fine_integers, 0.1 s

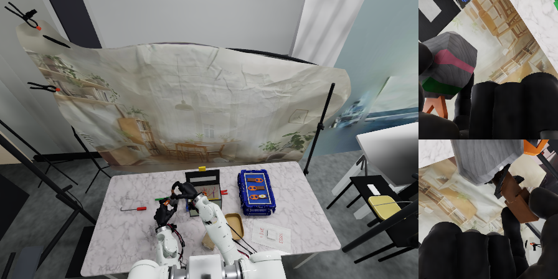R 443 163 359, -12 99 -8, -99 -12 3, 21, tips -12 -141 196, -3 -163 188, -30 -137 94, -13 -136 82, 2 -128 80. L 423 180 265, 69 -72 -6, 72 69 -10, 43, tips -41 139 190, -29 185 186, -29 139 86, -18 136 76, 1 131 70. Camera -122 -17 1337, 70 -4 -71, -8 -100 -2
44345,16278,35865,-13451,12255,12755,2074,-1236,-14076,19579,-269,-16341,18768,-2971,-13723,9425,-1331,-13628,8241,189,-12826,8014,42330,17960,26499,5819,15770,-6988,4279,-4094,13946,19001,-2944,18457,18586,-2901,13912,8568,-1803,13627,7589,88,13057,6970

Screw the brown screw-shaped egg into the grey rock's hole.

43913,16481,35922,-12342,13036,11533,0,-1300,-14085,19584,-284,-16371,18789,-2972,-13723,9425,-1331,-13628,8241,186,-12828,8011,42039,17182,26694,4688,16056,-5816,2148,-4133,13962,18996,-2959,18476,18593,-2901,13912,8568,-1803,13627,7589,91,13054,6974
